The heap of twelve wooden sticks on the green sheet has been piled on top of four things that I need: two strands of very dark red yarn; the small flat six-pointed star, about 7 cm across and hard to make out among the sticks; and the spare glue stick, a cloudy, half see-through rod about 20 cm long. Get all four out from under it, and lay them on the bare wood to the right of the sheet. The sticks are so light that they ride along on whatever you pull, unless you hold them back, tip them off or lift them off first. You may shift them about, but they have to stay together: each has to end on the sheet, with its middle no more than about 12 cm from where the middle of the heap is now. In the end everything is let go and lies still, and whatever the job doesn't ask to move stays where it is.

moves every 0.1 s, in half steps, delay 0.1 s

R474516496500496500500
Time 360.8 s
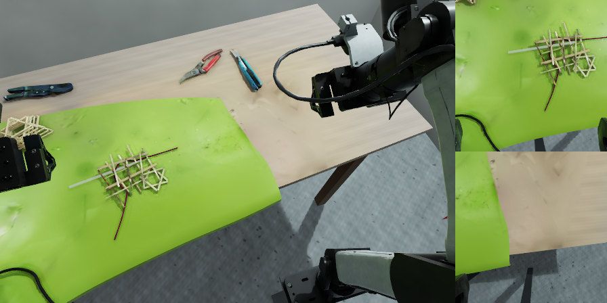C561 R552602337489590543597500525098 L420601301489589545597499525098

R449532494500490500500
R434540491500488500500
R430534487503490499492
R431532486504492499492
R435532487504494499495
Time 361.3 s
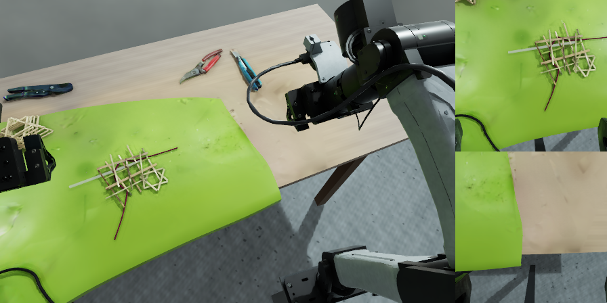C561 R541611336485591539594501535093 L420601301489589545597499525098

R435534487504494501495
R434534489504494501495
R434534489504494501500
R434532489504494499495
R434536491504494499500
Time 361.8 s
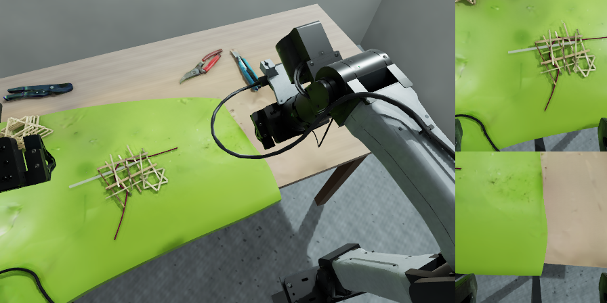C561 R525620333481591537590500544086 L420601301489589545597499525098

R433540493503494499500
R434546495501494498495
R432548494499494497495
R432546494499494497500
R430546494501492498500
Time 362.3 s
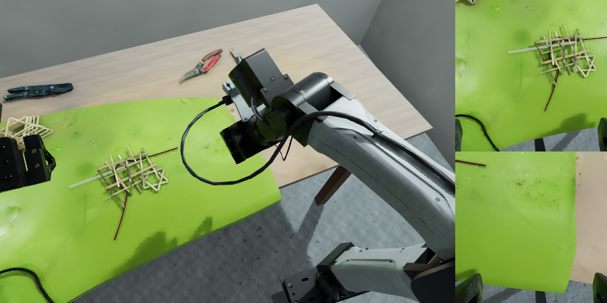C561 R510629331478591536585500552078 L420601301489589545597499525098

R430546494500492500500
R431548492501492498500
R431548492501492498492
R430548489501490498492
R431548492499490497500
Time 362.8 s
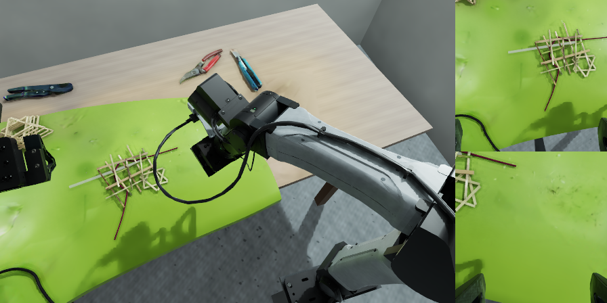C561 R495638329475591534580500560073 L420601301489589545597499525098

R429548491499490497495
R427546493501490498495
R422538493502490501500
R419532496503490503495
R415526501505490504495
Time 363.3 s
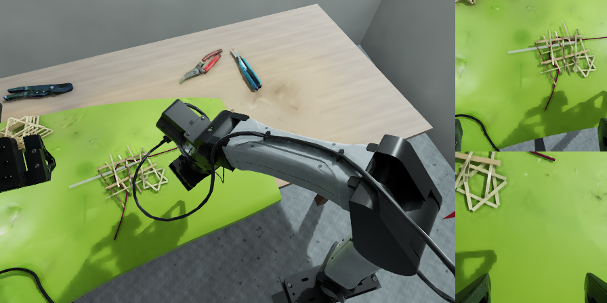C561 R482651326476593528574499567065 L420601301489589545597499525098

R417520504506490506500
R435508506506492506500
R444504505504494506495
R446500505504494506495
R444500505506494506500
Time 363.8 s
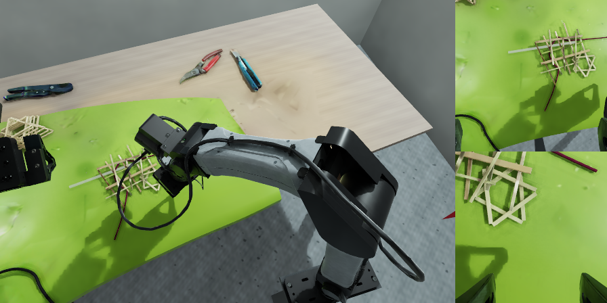C561 R471659325474593526569499572059 L420601301489589545597499525098

R448500504504494506500
R454496504504496506500
R458494507506496506500
R460492506506496506500
R462492506504496506500
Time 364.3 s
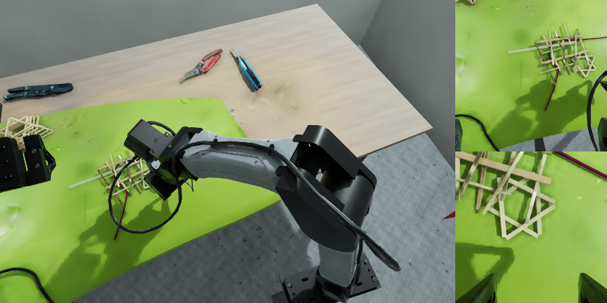C561 R466662324474593525567499574058 L420601301489589545597499525098

R462492506504496506500
R463492505504496506500
R465490503504496506500
R469488504504496506500
R473484506506498508500
